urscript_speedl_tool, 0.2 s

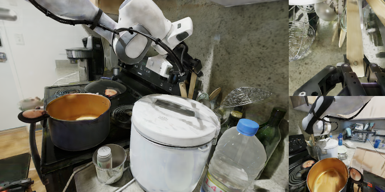R 213 108 535, 76 57 30, -37 0 93, 25. Camera 439, 3 39 92, 100 -9 0

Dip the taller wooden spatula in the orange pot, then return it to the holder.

speedl(in_tool([0.013, -0.002, 0.022, -0.01, 0.06, 0.02]), a=5)
rq_move(255)
